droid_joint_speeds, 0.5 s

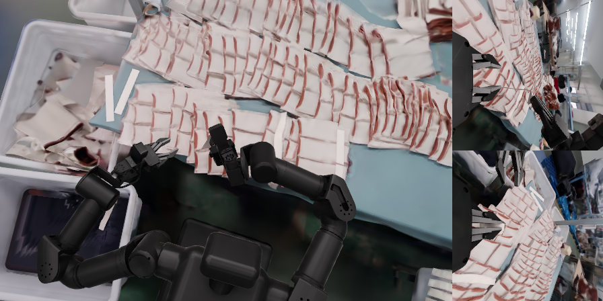R joints -87 -13 71 -103 -132 44 -70, 418 160 319, 50 47 -73, 68 -73 0, 9. L joints 59 51 64 -143 68 33 -21, 356 315 271, 74 -53 -41, -57 -82 2, 41. Camera 151 39 1454, 21 6 -98, 31 -95 0

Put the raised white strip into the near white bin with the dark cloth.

[-0.13, 0.14, 0.13, 0.11, -0.01, -0.10, 0.08, 1.00, -0.26, 0.50, -0.44, 0.24, 0.02, -0.31, 0.06, 0.62]
